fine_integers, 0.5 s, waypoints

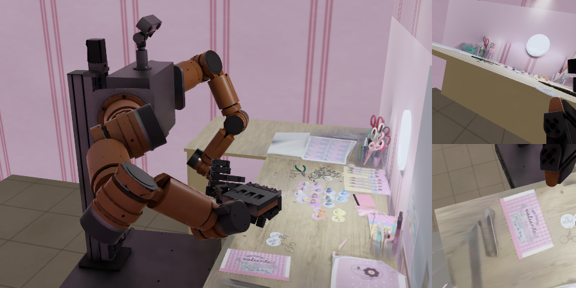R 470 -368 126, -17 15 -97, -89 -44 9, 50, tips -96 -74 149, -103 -125 153, -80 -143 150, -37 -90 43, -19 -109 34. L 403 94 23, 96 -6 -29, 23 -48 85, 36, tips -97 78 146, -94 112 147, -70 129 146, -37 91 42, -19 109 34. Base. Camera 583 -1639 856, -15 93 -34, 99 16 0
47031,-36772,12576,-26123,16378,3493,5049,-9572,-7382,14892,-10312,-12463,15332,-7997,-14340,15015,-3684,-9017,4335,-1908,-10899,3442,40335,9422,2285,18347,10344,13132,3557,-9676,7766,14559,-9387,11203,14718,-6961,12928,14635,-3740,9071,4159,-1850,10907,3402,0,0,0

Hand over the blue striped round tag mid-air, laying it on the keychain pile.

47035,-36769,12573,-26124,16389,3501,4959,-9538,-7381,14890,-10368,-12534,15342,-8020,-14372,15020,-3696,-9027,4324,-1926,-10917,3424,40385,9444,1615,17140,9764,13531,3478,-9639,7687,14636,-9393,11186,14651,-6949,12900,14604,-3718,9074,4237,-1836,10916,3467,-1,6,3
